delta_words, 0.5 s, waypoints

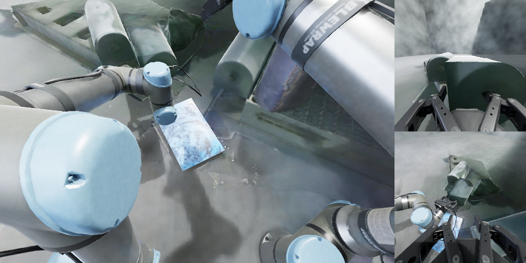R 43 255 510, -50 75 43, 66 0 75, 58. L -200 537 620, -34 12 93, 94 1 34, 88. Camera 745, 2 87 49, 100 -2 0

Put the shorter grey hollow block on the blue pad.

R right 0 tipaway 0 close 1 L right 14 up 4 away 5 tipaway 1 ccw 4 close 1
